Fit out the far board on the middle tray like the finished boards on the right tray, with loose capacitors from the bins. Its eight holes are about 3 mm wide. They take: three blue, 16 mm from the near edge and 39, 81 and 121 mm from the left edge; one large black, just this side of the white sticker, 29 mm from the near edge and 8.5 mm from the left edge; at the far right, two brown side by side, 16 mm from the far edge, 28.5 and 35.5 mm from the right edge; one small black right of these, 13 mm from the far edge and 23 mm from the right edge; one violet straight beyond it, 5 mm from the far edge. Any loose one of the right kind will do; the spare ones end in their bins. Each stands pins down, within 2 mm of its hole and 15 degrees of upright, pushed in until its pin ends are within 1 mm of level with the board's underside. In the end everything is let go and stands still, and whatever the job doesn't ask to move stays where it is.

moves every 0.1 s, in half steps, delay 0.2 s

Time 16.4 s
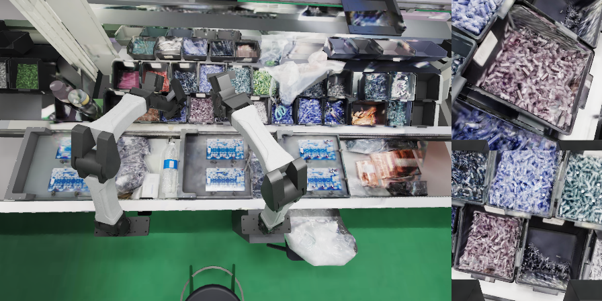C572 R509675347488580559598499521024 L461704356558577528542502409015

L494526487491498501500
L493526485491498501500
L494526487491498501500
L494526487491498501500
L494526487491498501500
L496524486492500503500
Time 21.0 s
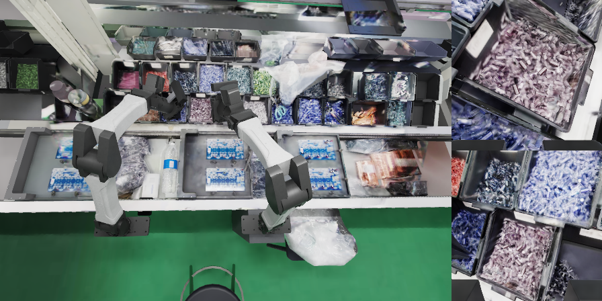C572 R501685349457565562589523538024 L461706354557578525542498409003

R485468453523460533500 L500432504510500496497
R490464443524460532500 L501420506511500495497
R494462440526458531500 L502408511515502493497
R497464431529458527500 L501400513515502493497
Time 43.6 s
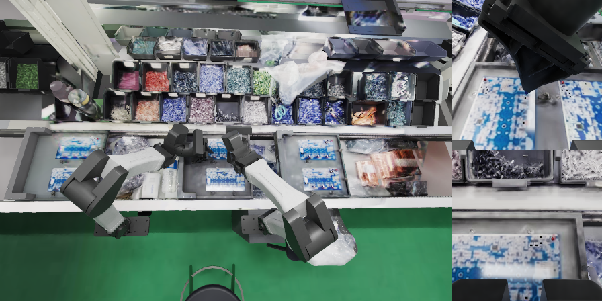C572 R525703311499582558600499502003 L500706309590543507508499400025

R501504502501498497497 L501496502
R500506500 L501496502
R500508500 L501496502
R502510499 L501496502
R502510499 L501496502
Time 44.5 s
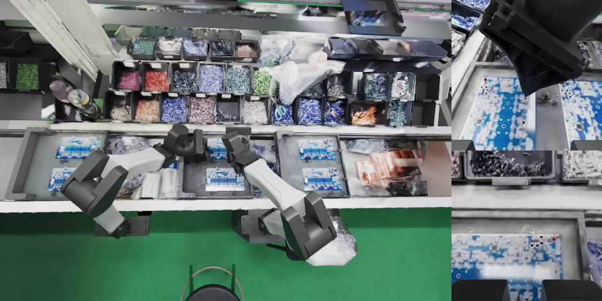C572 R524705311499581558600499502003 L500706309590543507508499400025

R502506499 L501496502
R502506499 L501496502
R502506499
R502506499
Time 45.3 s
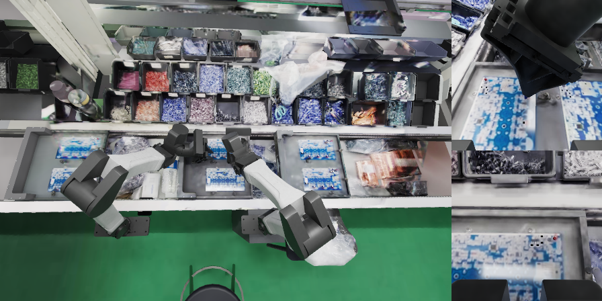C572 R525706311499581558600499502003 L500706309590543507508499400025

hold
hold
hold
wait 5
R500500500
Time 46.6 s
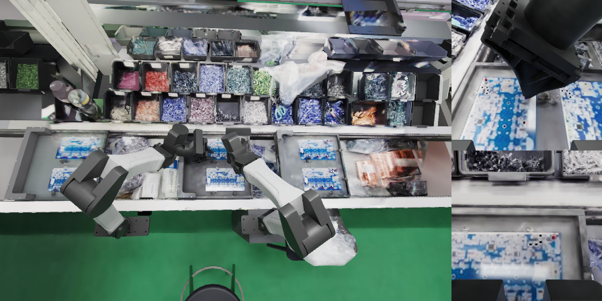C572 R525707311501582557600497502016 L500706309590543507508500400025

R496494505
R496494505
R497494502
R496494500
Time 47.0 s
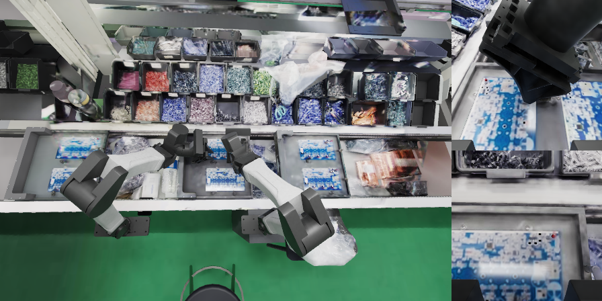C572 R525707311501582557600497502024 L500706309590543507508500400025

R497490499
R498484501
R497476499
R497470499
R492452495
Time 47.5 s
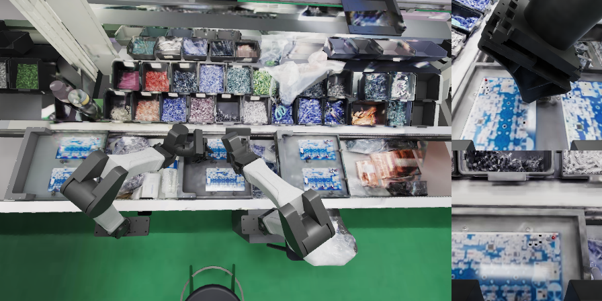C572 R525707311501582557600497502024 L500706309590543507508500400025

R490434492
R488408491505496504490
R488390491504492502490
R490370499503484498500
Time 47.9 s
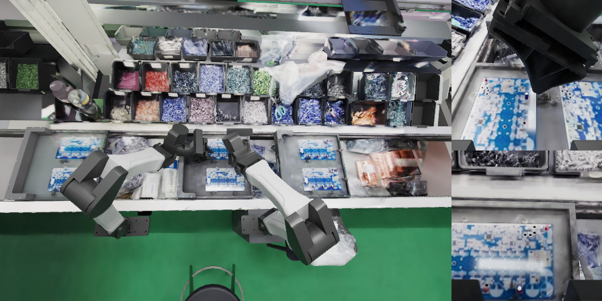C572 R527701307502584554600495503020 L500706309590543507508500400025

R492358503501476494500
R498358501500470493500
R501364494499466494500
R500396504496460493500
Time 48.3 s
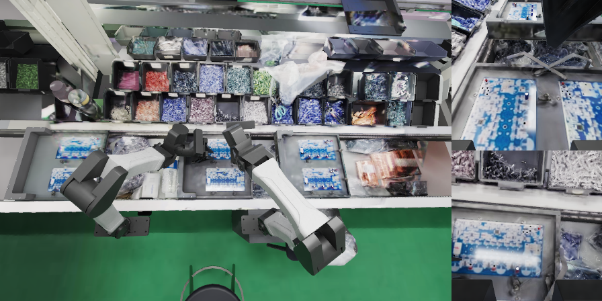C572 R528682305502586551599491510014 L500706309590542507508500400025

R495422519493456493500
R494458539490452487500
R492486552486450485500
R491502557483446484500
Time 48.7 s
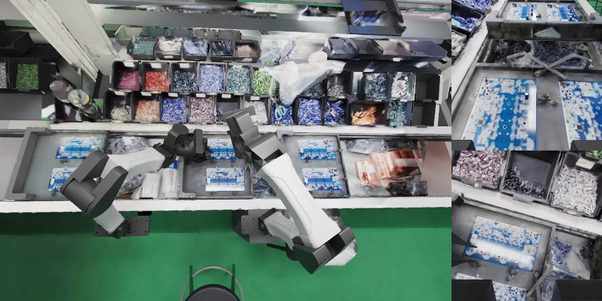C572 R528664306497587550595487529014 L500706309590542507508500400025

R491502562484444486500
R490502567486442490500
R491504569489442493500
R494510570489442493500
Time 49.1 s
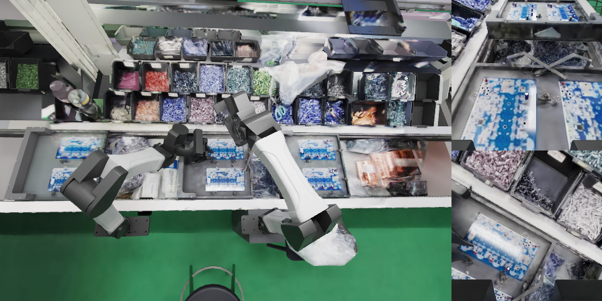C572 R527663315493591542584483552014 L500706309590542507508500400025

R495514569490440495500
R495518569492440495500
R497520570493440497500
R497524570494440499500
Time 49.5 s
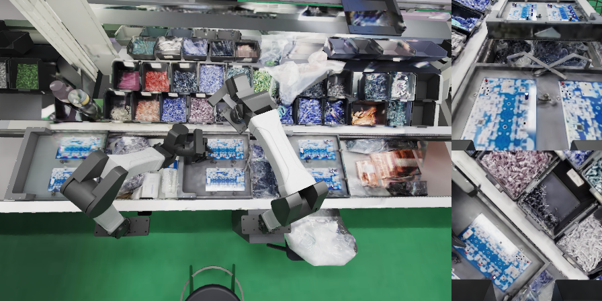C572 R526665327486593534566483573014 L500706309590542507508500400025

R499528574496438500500
R499538574497440502500
R496546578498442504500
R495560571498452504500
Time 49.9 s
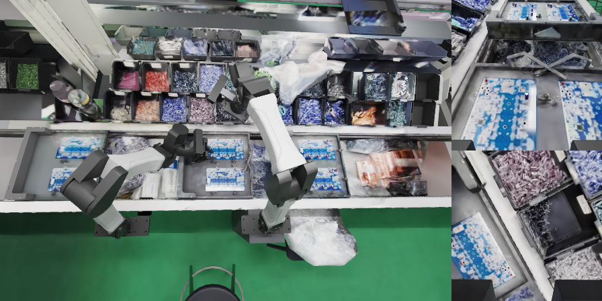C572 R526668338479594526542485589014 L500706309590542507508500400025

R492568566498462504500
R491570562499470506500
R492572559499476506500
R495576557500478504500
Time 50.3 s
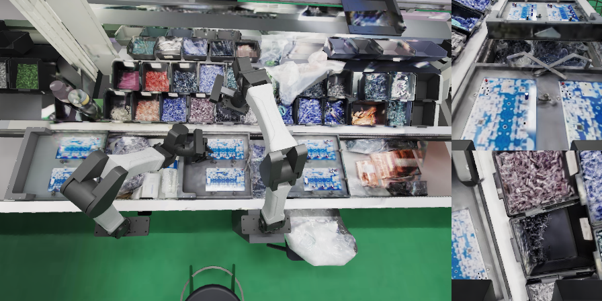C572 R525678349473594519521486597014 L500706309590542507508500400025

R497580556500480504500
R498560539499486506500
R499556533498488504500
R499550533500490504500
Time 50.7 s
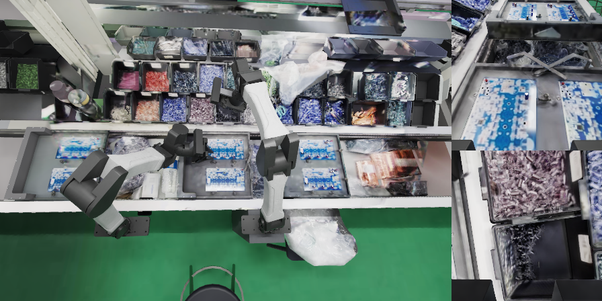C572 R524689357470594517511486598014 L500706309590542507508500400025

R499552536500490504500
R502554527498492504500
R503548524498492504500
R503538520498494504500
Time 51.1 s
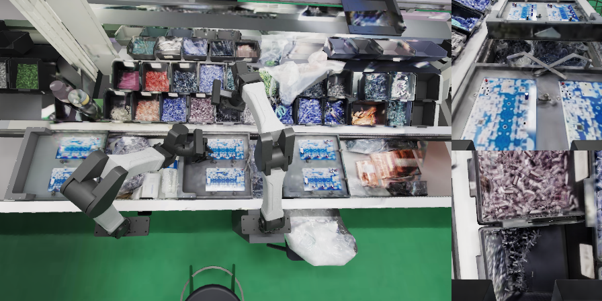C572 R524696361468593516506485599014 L500706309590542507508500400025

R502534518
R502530518499496503500
R502530518
R503532517
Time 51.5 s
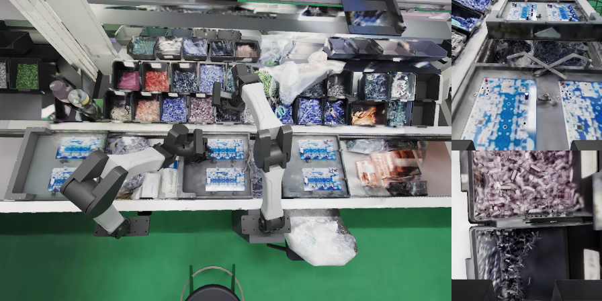C572 R523700363467593515502485599014 L500706309590542507508500400025

R505532516499498503500
R506530513
R507526507
R507526503495500503500
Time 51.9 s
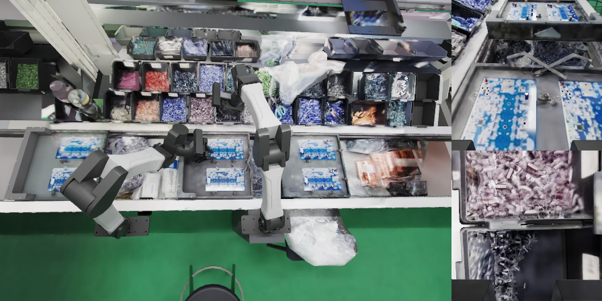C572 R523702365466593516501484599014 L500706309590542507508500400025

R506526501494500501500
R506526501494500501500
R506524501494500501500
R506522501
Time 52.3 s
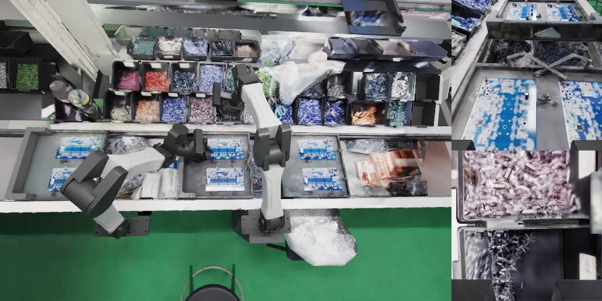C572 R523702365466593516500483599014 L500706309590542507508500400025

R504518502
R503508501
hold
R498496501
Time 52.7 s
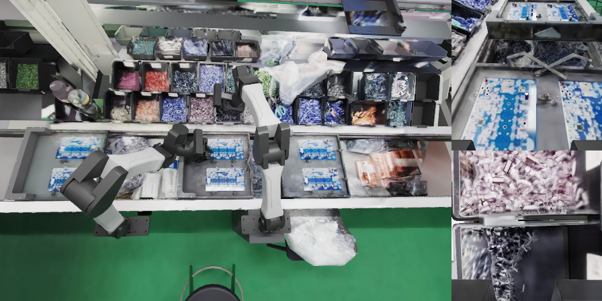C572 R524706366465593514500485599014 L500706309590542507508500400025

hold
hold
hold
hold
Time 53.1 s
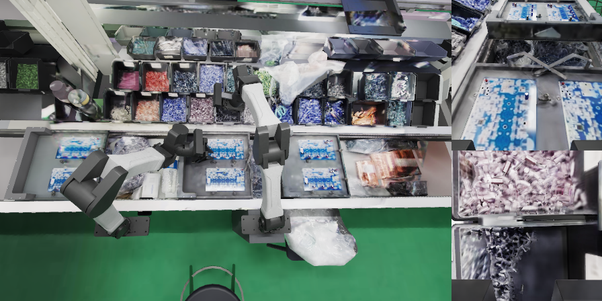C572 R524705366465593514500485599014 L500706309590542507508500400025

R497502499
R496502498
R490506499
R486510497
R481512495
R481516495
R479520492
R475524487
R479524485
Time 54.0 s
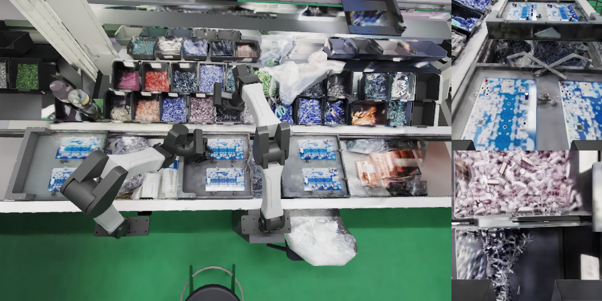C572 R523705367465592515500484599014 L500706309590542507508500400025

R485524483494500499500
R489524483493502497500
R491524482493502497500
R492522484493502497500
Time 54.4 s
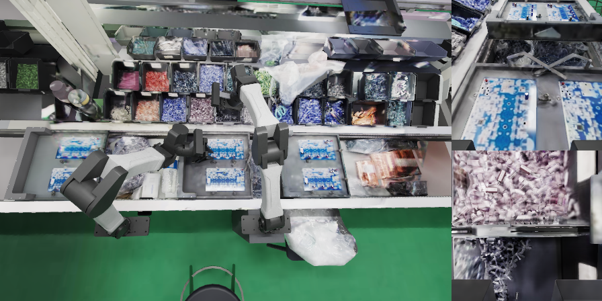C572 R522705367464592516500483598014 L500706309590542507508500400025

R492522484493502497500
R493518485494500499500
R496512490
R501506497
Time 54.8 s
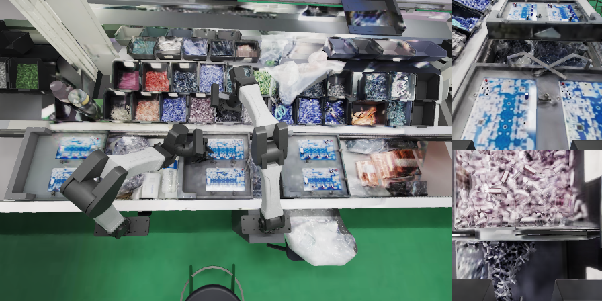C572 R521707366464592515500484599014 L500706309590542507508500400025

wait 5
R502504503502496499500
R503508505503494498500
R504510502503494498500
R504514500
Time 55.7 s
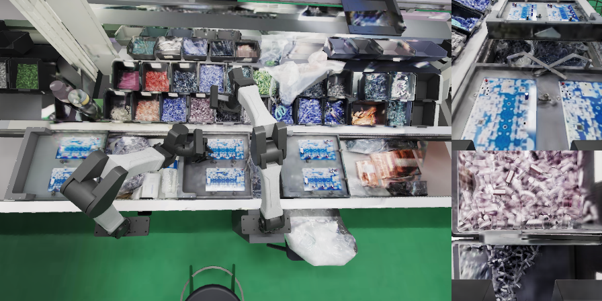C572 R520708365465592514500485599014 L500706309590542507508500400025

R503512498
R503508501
R503506501
R503506498
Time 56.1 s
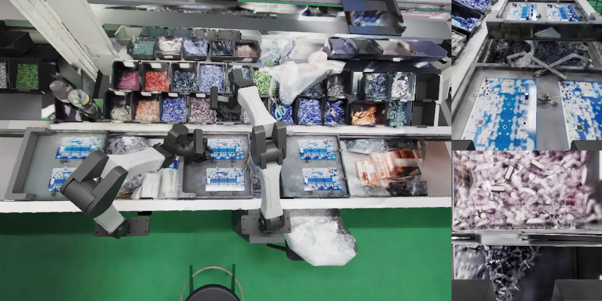C572 R520710366465593514499484599014 L500706309590542507508500400025

R503506498
R503506498
R503506498
R503506498
R503506498
R502506499
R501506497
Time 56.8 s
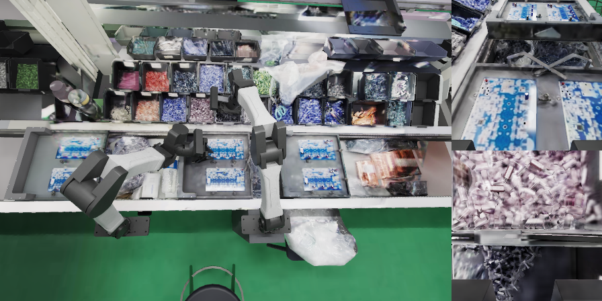C572 R520710366465592515499484599014 L500706310590542507508500400025

R501506497
R502506496
R502506496
R501506497
R501506497
R501506497
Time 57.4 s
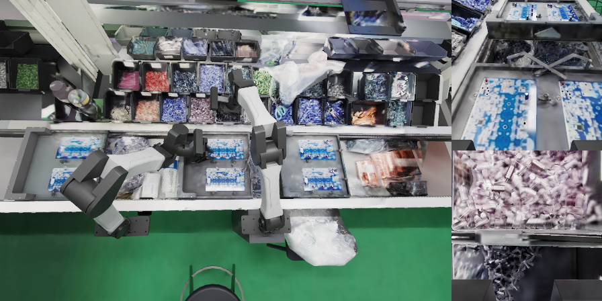C572 R520710366465593515498484599014 L500706310590542507508500400025

R501506497498498501486
R501506497500498500486
R501504494
R500504496
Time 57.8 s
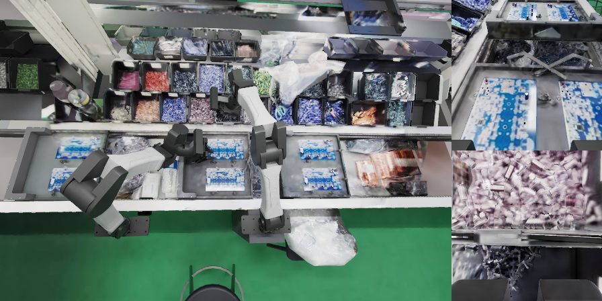C572 R520710366465592515497483599002 L500706310590542507508500400025

R501504494
R501504494
R500504496
R500504496
R500504496
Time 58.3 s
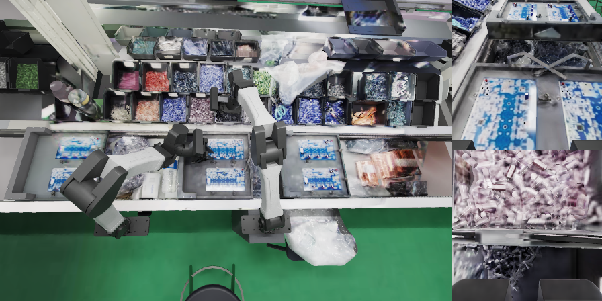C572 R520710366465592515497483598001 L500706310590542507508500400025

R501504494
R502504496
R501504494
R500504496
R500504496
R500504496
R500504496
R501504494
R502504496
R502504496
R500504496
R500504496 L498500501
R500504496 L499496503
R500504496 L499492503
R500504496 L500482507502498499500
R501504494 L500472512
R502504496 L501458516503496498500
R501504494 L500452519
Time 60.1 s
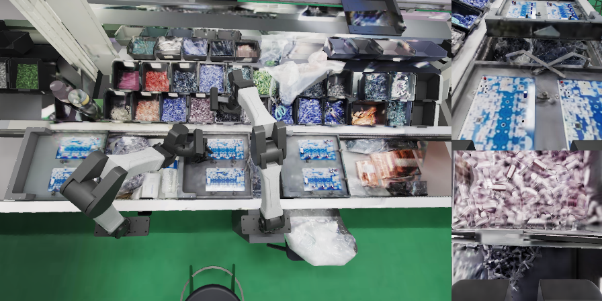C572 R520710366465592515497483598001 L500706309590543507508499400025

R500504496 L498446523503496498500
R500504496 L494442525504494500500
R500504496 L490440525503494501500
R500504496 L490438525504494500500
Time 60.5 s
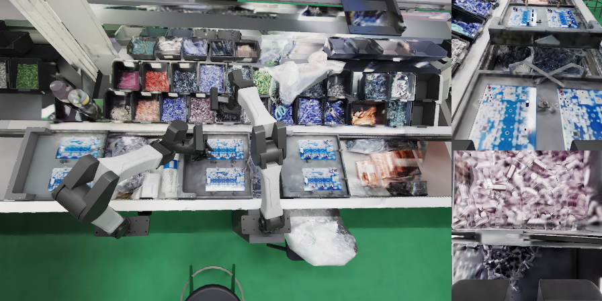C572 R520710366465592515497483598001 L500699310590544507509498400025

R500504496 L490436525506492499500
R501504494 L488438522504492500500
R502504496 L484440517504494500500
R501504494 L483440518504494500500
